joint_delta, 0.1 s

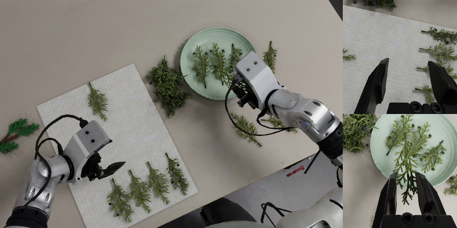R joints -23 -66 15 -14 73 54 -6, 337 -206 90, 69 22 -69, 36 -93 7, 23. L joints -86 75 -110 3 -71 -1 -48, 289 105 93, 11 -73 -68, -98 -20 6, 51. Camera 89 54 926, 27 -11 -96, -36 -93 0

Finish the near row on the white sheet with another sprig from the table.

R466482541460475517580477 L479403519549517491450501
